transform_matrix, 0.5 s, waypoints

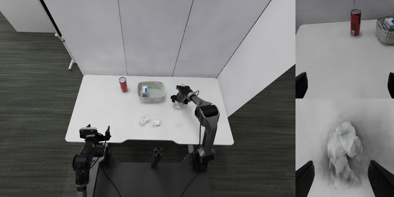R 415 -204 49, 18 -3 -98, -16 -99 0, 67. L 109 301 261, 88 -2 -48, -4 -100 -4, 100. Camera -167 36 1069, 51 0 -86, 4 -100 2
right matrix: 0.972 -0.158 0.176 0.415 -0.155 -0.987 -0.030 -0.204 0.179 0.002 -0.984 0.049; gripper: 0.067
left matrix: 0.479 -0.044 0.876 0.109 -0.058 -0.998 -0.019 0.301 0.876 -0.041 -0.481 0.261; gripper: 0.100

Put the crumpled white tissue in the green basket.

right matrix: 0.972 -0.156 0.175 0.419 -0.152 -0.988 -0.036 -0.206 0.179 0.009 -0.984 0.020; gripper: 0.062
left matrix: 0.479 -0.044 0.877 0.109 -0.057 -0.998 -0.019 0.301 0.876 -0.041 -0.481 0.261
